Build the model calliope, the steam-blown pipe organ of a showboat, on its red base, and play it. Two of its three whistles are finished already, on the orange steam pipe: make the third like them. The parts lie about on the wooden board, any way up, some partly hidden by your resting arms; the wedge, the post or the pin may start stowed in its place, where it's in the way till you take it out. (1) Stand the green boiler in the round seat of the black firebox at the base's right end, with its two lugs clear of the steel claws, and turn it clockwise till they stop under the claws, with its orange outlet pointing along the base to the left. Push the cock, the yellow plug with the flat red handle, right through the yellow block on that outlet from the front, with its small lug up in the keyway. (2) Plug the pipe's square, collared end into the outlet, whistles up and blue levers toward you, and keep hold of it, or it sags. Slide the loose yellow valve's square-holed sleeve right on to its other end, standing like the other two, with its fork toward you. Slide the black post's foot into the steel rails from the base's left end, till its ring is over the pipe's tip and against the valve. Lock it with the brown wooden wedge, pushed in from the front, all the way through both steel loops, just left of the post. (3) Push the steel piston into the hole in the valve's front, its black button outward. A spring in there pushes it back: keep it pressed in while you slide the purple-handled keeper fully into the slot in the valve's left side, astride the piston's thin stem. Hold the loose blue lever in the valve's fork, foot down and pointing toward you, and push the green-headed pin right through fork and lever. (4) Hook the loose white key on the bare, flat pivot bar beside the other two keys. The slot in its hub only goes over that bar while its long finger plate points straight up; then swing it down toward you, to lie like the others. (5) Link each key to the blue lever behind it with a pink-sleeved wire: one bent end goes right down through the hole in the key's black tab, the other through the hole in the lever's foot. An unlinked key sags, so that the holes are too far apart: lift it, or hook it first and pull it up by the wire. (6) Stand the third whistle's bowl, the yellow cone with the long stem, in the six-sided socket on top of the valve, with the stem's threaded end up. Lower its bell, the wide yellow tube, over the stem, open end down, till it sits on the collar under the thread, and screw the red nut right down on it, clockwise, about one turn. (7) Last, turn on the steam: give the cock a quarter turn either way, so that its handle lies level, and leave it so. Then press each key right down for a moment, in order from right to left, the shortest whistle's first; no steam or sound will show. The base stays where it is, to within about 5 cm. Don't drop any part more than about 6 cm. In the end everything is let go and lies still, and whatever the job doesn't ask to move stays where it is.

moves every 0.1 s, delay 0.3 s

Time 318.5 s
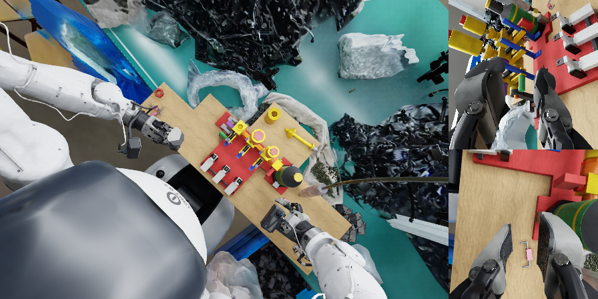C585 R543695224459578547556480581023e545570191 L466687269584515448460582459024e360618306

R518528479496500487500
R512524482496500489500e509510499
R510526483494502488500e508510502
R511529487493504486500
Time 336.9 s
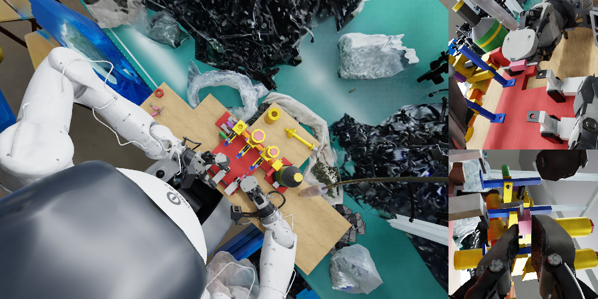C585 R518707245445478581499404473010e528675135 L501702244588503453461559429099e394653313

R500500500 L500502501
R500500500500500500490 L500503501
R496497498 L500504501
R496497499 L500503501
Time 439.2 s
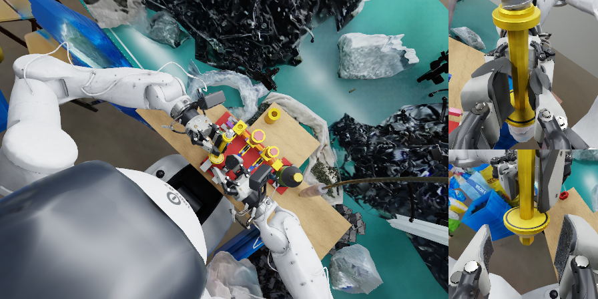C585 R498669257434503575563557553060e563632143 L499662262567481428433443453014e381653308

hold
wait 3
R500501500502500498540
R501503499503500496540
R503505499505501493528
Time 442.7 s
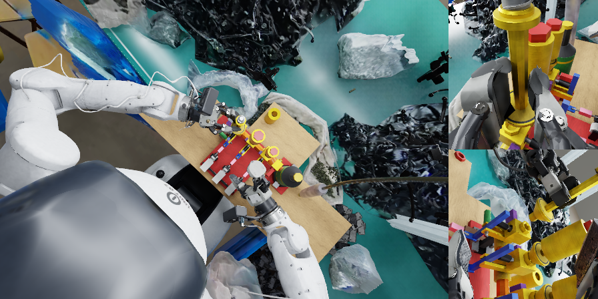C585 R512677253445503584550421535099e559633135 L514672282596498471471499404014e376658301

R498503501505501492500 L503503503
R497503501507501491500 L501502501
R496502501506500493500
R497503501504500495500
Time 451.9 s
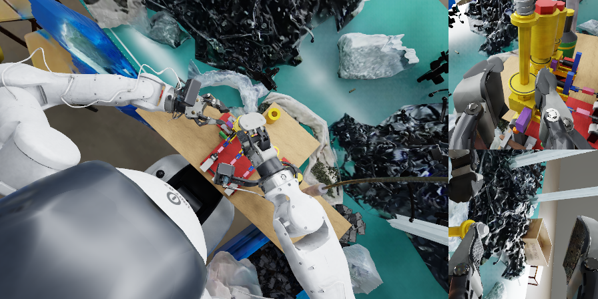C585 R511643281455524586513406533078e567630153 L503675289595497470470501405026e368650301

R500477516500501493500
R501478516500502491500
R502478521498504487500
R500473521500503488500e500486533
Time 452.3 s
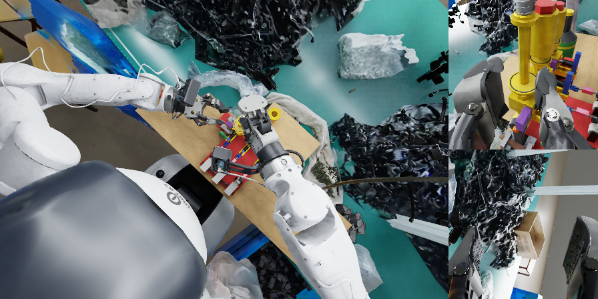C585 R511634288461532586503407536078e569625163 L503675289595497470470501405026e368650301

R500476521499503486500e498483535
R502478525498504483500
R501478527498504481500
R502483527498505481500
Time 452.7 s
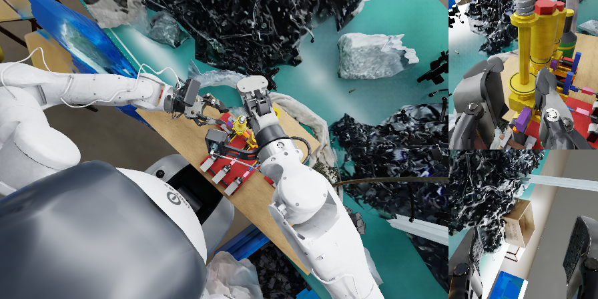C585 R512626296471540587489408539078e569619175 L503675289595497470470501405026e368650301

R502489526498505481500
R502493526498505481500e482459528
R503498527498505480500e478457526
R506501527497506479500
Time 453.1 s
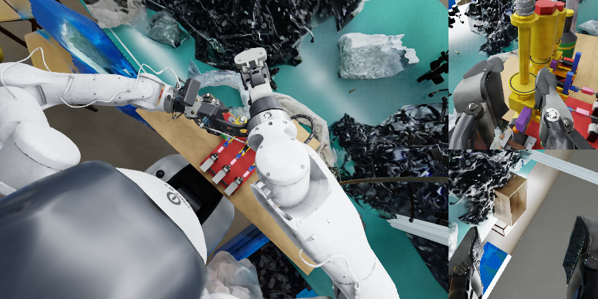C585 R514619306489548587469415543078e566609189 L503675289595497470470501405026e368650301

R506506528497506480500
R506509530497505481500
R507515530496505482500e468475529
R508518531496505482500e465475528
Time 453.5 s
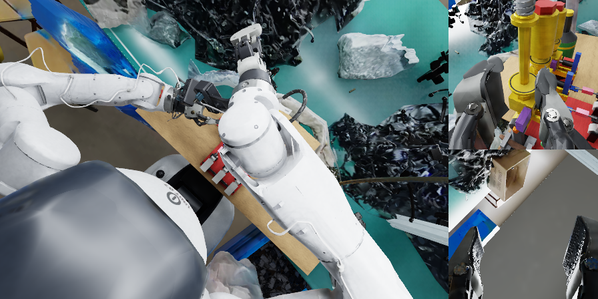C585 R516619317509552585451428549078e557596201 L503675289595497470470501405026e368650301

R507512521497503487500
R507515520496502489500
R509519524495503488500e471492522
R509525526495503488500e466492524
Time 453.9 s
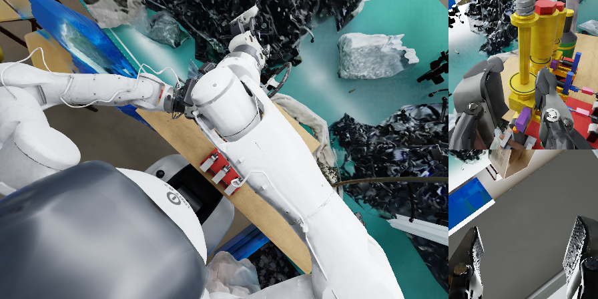C585 R518625329527551582439443556078e546588213 L503675289595497470470501405026e368650301

R511523525495501489500
R513525524494500490500
R513528523494500491500
R508519514496501495500e477500513
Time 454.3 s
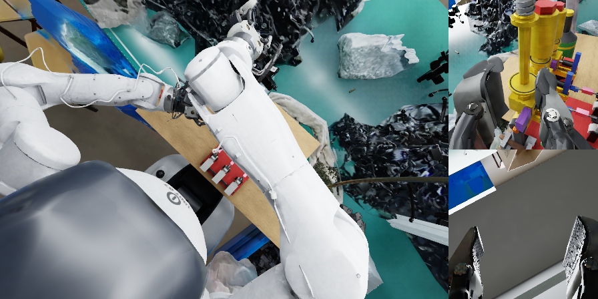C585 R521633338537552577433457560078e535587221 L503675289595497470470501405026e368650301

R509520512495499496500e479499511
R513522515493497494500
R516529517492497494500
R509519511495499496500
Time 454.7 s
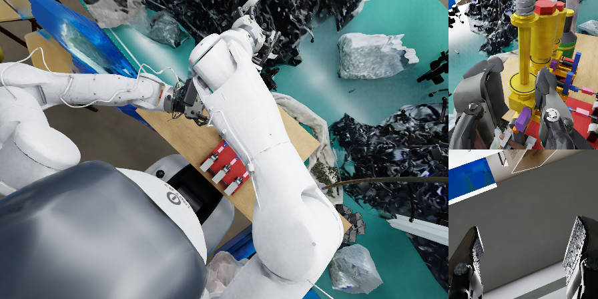C585 R524642346541554574429467563078e527589228 L503675289595497470470501405026e368650301

R511521507494497498500
R513528507491494498500
R518533506490494497500
R516533503490492498500
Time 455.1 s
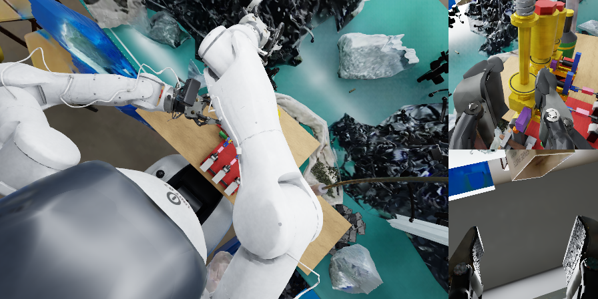C585 R528651351541558570425477562078e521594233 L503675289595497470470501405026e368650301

R517534499489490499500
R515528497491493499500e508519503
R514527492491492499500e512517500
R510532488489489502500
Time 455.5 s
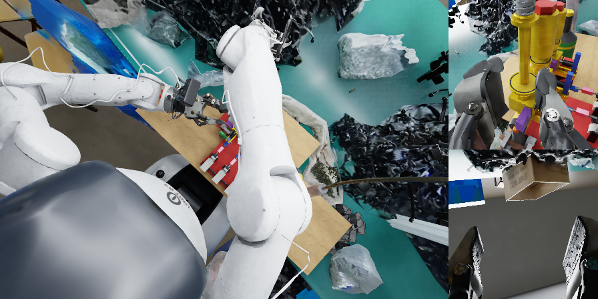C585 R534664353533567566417487555078e519599236 L503675289595497470470501405026e368650301

R512524490491492501500
R513522487492492500500
R511525483491489501500
R511523483492492500500
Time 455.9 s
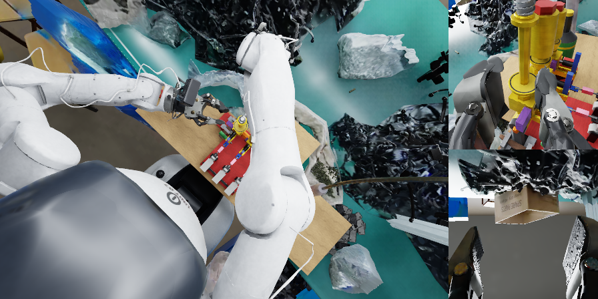C585 R538675350525576560411494544078e523605236 L503675289595497470470501405027e368650301

R509522482493492500500e516507494
R507525478491488501500e519507492
R505523479492490502500
R505521478493491501500
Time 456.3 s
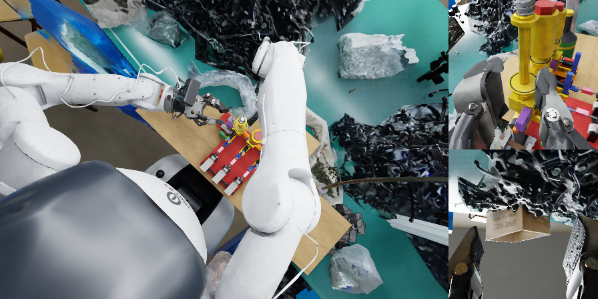C585 R542684344517583554405498532078e526607235 L503675289595497470470501405027e368650301

R505523474493489500500
R507522474493490500500
R505521474493490500500
R504522471493489500500
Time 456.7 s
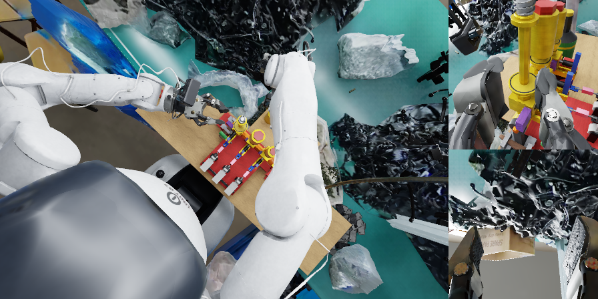C585 R544693335507588547401499517078e532609232 L503675289595497470470501405027e368650301

R504522470493489500500e516501489
R504520470494489499500e516500489
R500521469495489500500
R500521469495489500500
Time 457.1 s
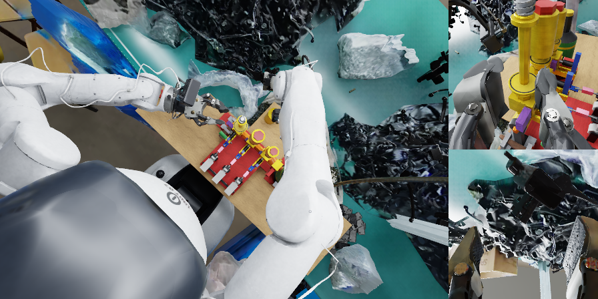C585 R546701324501592539400500501078e537609229 L503675289595497470470501405027e368650301

R502513479496493500500
R501510483497494500500
R500510483498494500500
R501511482498495499500
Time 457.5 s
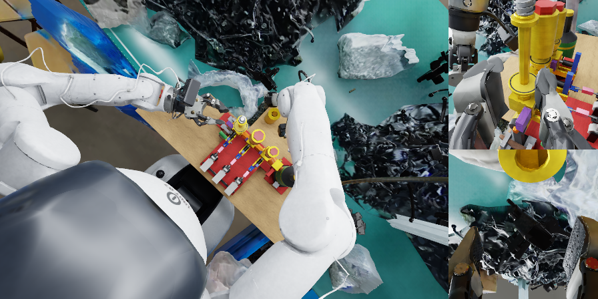C585 R546709313495595532401500487078e542608225 L503675289595497470470501405027e368650301

R501509485498496499500
R500506489498496500500
R501505491499497500500
R500504493499498500500
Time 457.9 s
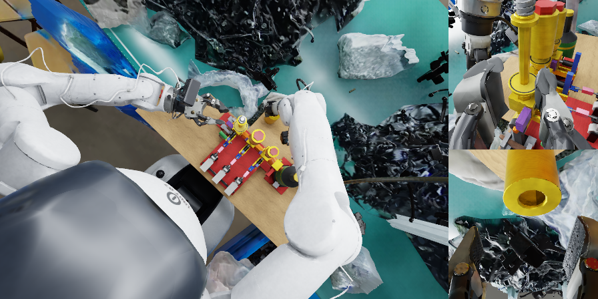C585 R546713307494596529402500479078e544608224 L503675289595497470470501405027e368650301

R500504493499498500500
R500504494499498499500
R500504493499498499500
R500503494
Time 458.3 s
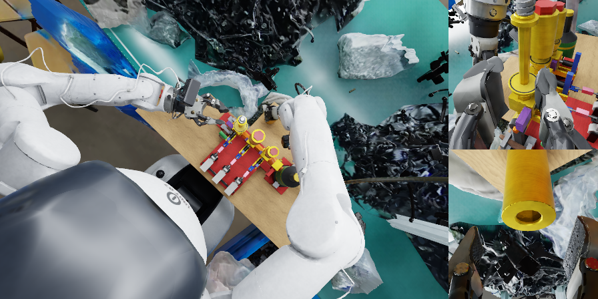C585 R546715304492596527403499475078e545607223 L503675289595497470470501405027e368650301

R501502495500498500500
R501501497
hold
hold
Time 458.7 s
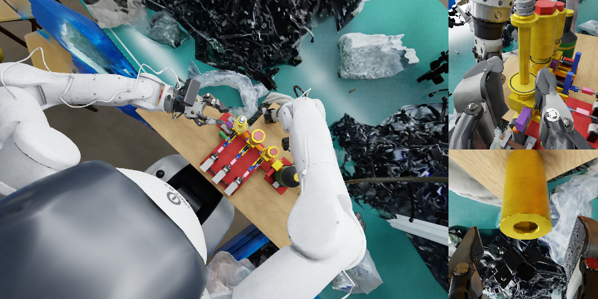C585 R546716302492596526404499473078e545607222 L503675289595497470470501405027e368650301

hold
R499507500
R499512500
R499511500
R500509501
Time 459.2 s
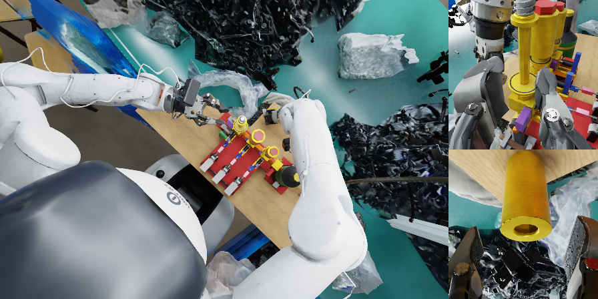C585 R547716301492596526404499472078e546607222 L503675289595497470470501405027e368650301

R500508503
R499508502
R500505502
R500505501
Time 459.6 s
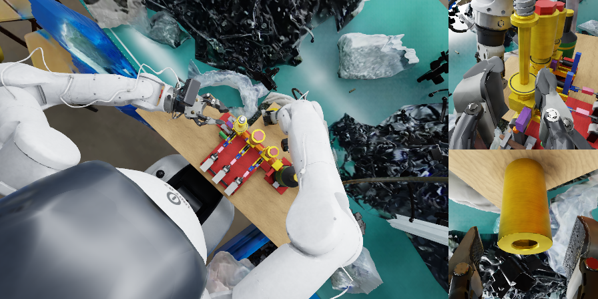C585 R546720301492596526404499472078e545610223 L503675289595497470470501405027e368650301

R500506502
R499507502
R499506502
R500504501
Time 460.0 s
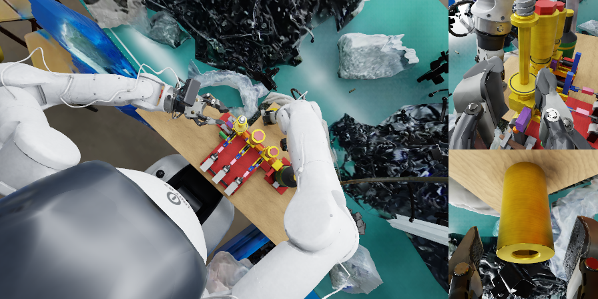C585 R546722302492596526404499472078e545612224 L503675289595497470470501405027e368650301

hold
hold
hold
hold
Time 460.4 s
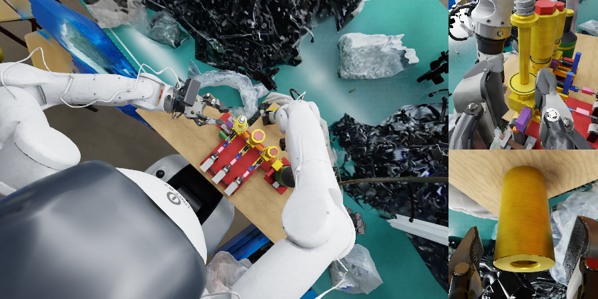C585 R546724302492596526404499472078e544614225 L503675289595497470470501405027e368650301

R500500500501500500460
R500500500500500500460
R500500499500501500460
R500500500500501500460
R499500500500500501460
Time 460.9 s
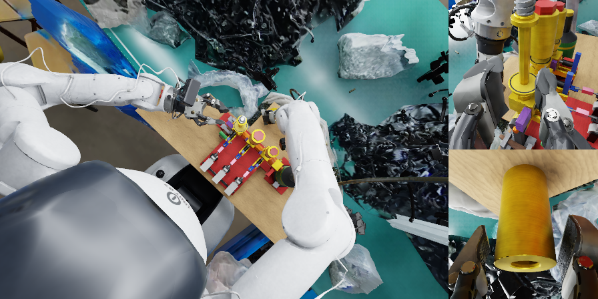C585 R546724302492596526404500472058e544614225 L503675289595497470470501405027e368650301

R499499500500500501460
hold
hold
hold
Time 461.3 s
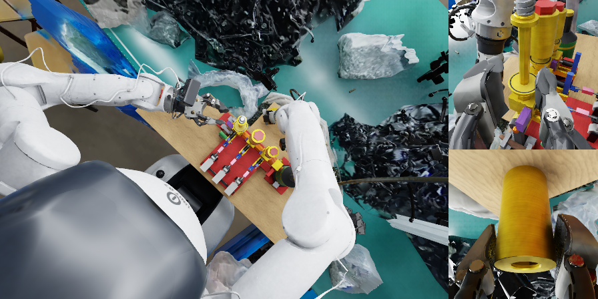C585 R546724302492596526404499472050e544614224 L503675289595497470470501405027e368650301

hold
R500493500 L500498500502501499540
R500486500 L499496500504502497540
R500481501 L498493500508503496540
R500481501 L497491501510504495540
R500483502498499499490 L496488501512506494530
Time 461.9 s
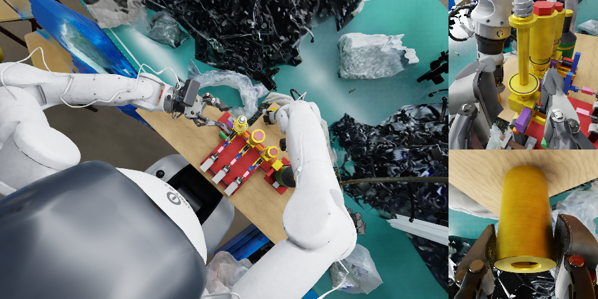C585 R546723302491596526404499472050e545613224 L502674289595496469469503405048e368650301

R501485504495498498490 L496487501514506493515
R498476508494497498490 L496486501515506492500
R496468511493496499490 L496486501515506492500
R494462512496496500490 L496488502513506493500e502501500
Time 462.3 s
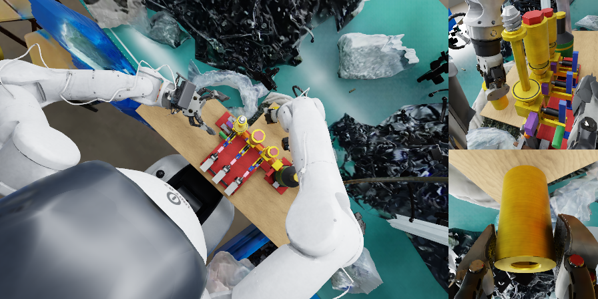C585 R546716302492597523404499472050e544608224 L501670288592494461463520409097e368649303

R492462512499497501490 L497489501511505494500e502502500
R492465509499497502490 L498491501509504495500
R491465507501497503490 L498491501510504495500
R491464505502498503490 L497490502511504495500
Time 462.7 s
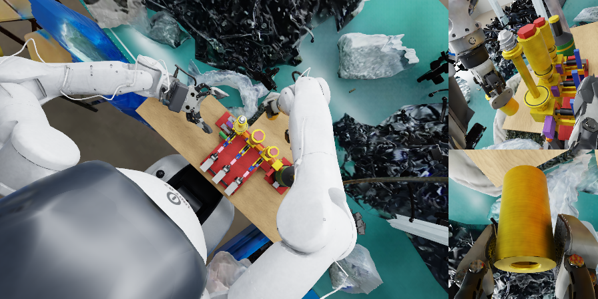C585 R544704304491599514406496467050e540605226 L499665288587493452458542419099e369647304

R491465503502498503490 L497490501510504495500
R490465501503498502490 L497491501510504494500
R490464498504498502490e508480484 L498491501510504494500
R490465498504498502490e509482483 L498491502509504495500
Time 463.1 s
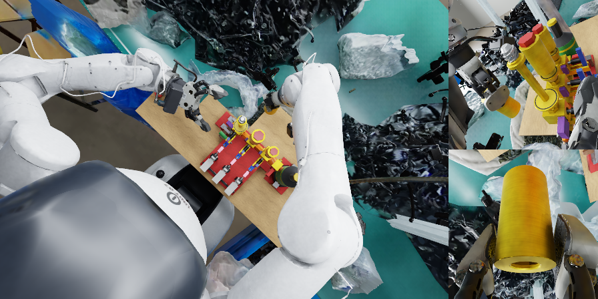C585 R540691306487598514407493464050e540599224 L498662287583494445457555429099e370647305

R490465497504498502490 L498490501510504495500
R489464495504498501490 L497490501511504495500
R491465494504499500490 L497490501510504495500e503502501
R491466492504500499490 L497490501510504494500e503503501
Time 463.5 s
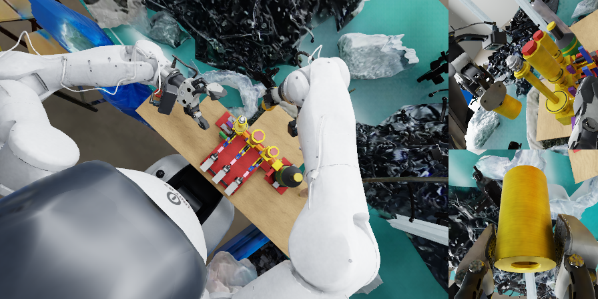C585 R536678305483597518408491461050e542591219 L496658287579495439458568440099e371646306

R490465490504500498490 L498489501510504494500
R490466490504500498490 L498490501509504495500
R490467489503501498490 L498491501508504495500
R489467488501502497490 L498493501508503496500
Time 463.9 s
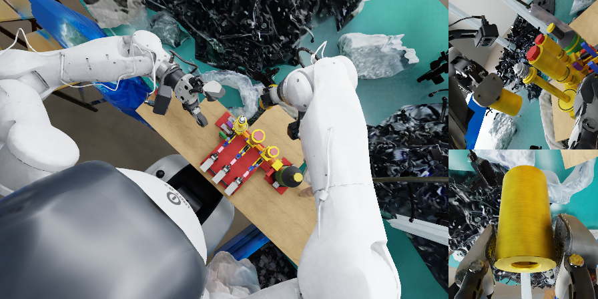C585 R532664302483596523409494460050e542583212 L495655287575499434460579453099e372645307

R488468488501501496490 L499493501507503496500
R484471487500503496490e494484484 L499494501506502497500
R481474484499505496490e493484485 L500495501504501497500
R479477486499504496490 L499496500504501498500
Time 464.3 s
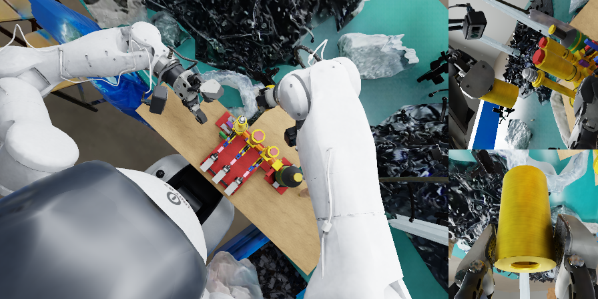C585 R528652298487596526408498462050e540574205 L494652287571502430463586465099e373644308

R488486491500502497490 L499497500
R488495493
R486501492500502500490
R485501492501502500490
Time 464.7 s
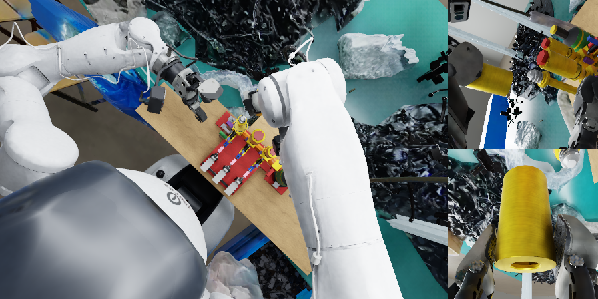C585 R522643292494597525405503467050e537568200 L494650287570504429465589470099e373644309

R488501493501502500490
R491500494
R493501496
R494501497
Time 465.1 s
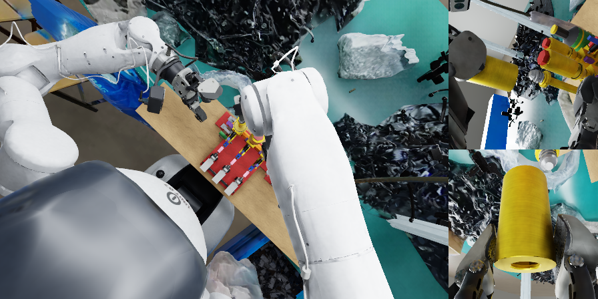C585 R517643289495597526405503470050e536566197 L493650287570504429465589471099e373643309

R495502497501500500490
R495502498
R495503497501500501490
R495502497
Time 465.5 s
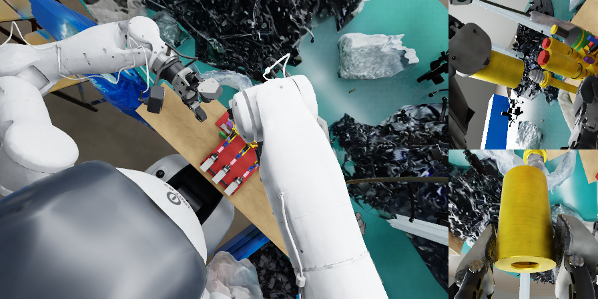C585 R514643287495596526404503471050e535565196 L493650287570505429465589471099e373643309

R498501498
hold
hold
hold
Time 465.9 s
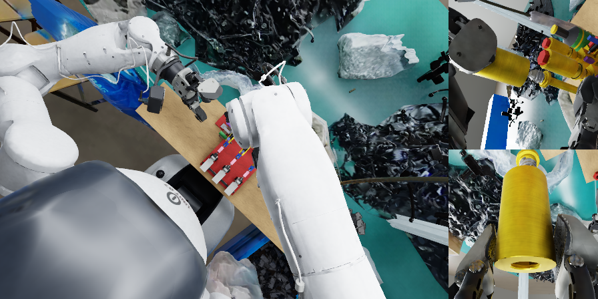C585 R512644286495596527404503471050e536565195 L493650287570505429465589471099e373643309

R499504500501500499490
R499509499
R499512498501500499490
R500513498
R500514497501500499490
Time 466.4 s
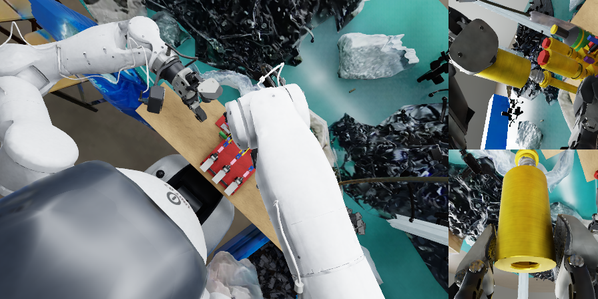C585 R512645286495596528404503471050e536565195 L493650287570505429465589471099e373643309

R500514498
R501517498
R502521499
R502524499
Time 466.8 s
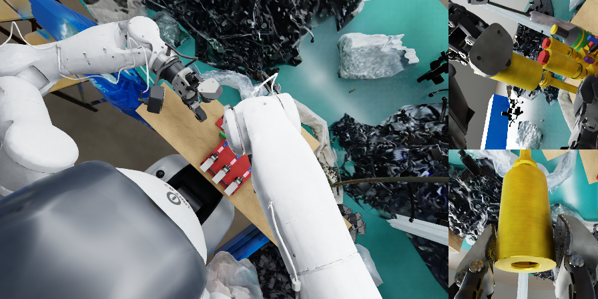C585 R511650286496595530404505471050e536565195 L493650287570505429465589471099e373643309

R501524499
R501523500
R502523500
R502521499
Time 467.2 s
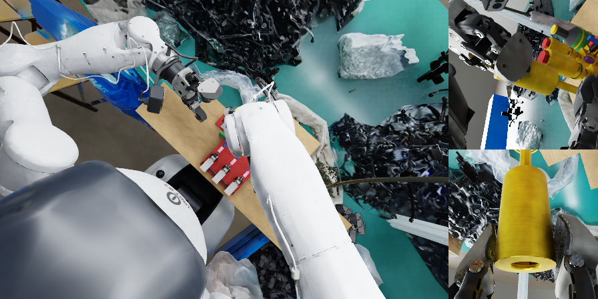C585 R512657286496595530404505471050e537567197 L493650287570505429465589471099e373643309

R501519499
R501512499e506507504
R501508499e505506503
R499506499
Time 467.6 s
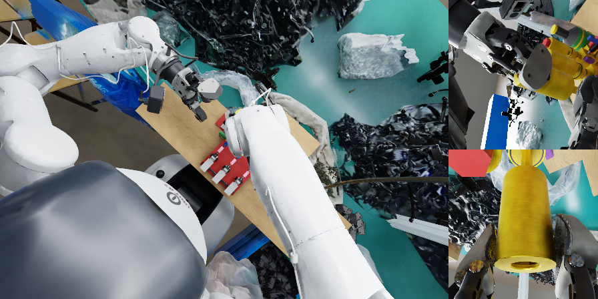C585 R512665286496595530404505471050e538569200 L493650287570505429465589471099e373643309

R499506500
R500507500
R501507500
R501508500
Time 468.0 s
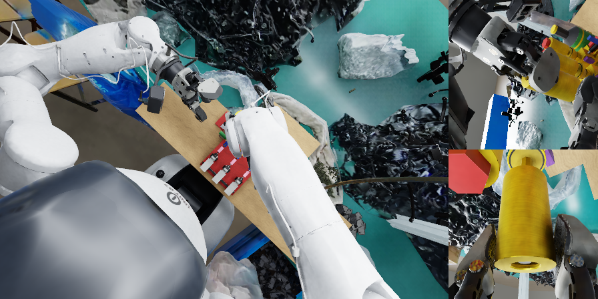C585 R512668286496595530404505471050e540571202 L493650287570505429465589471099e373643309

R501508500
R501508499
R501507499
R501507499
